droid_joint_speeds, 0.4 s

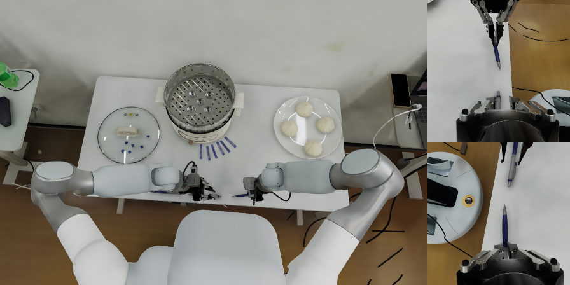R joints 40 56 -122 105 52 -17 -16, 347 -155 39, -2 21 -98, 98 19 3, 8. L joints -8 -45 82 -104 -46 21 18, 330 -5 56, 1 -58 -82, -100 -1 0, 26. Camera 59 -9 1381, 35 1 -93, 7 -100 1

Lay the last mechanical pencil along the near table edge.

[-0.24, -0.08, 0.15, -0.02, 0.21, -0.11, 0.23, 1.00, 0.00, -0.01, 0.01, 0.02, 0.00, -0.02, -0.01, 0.70]
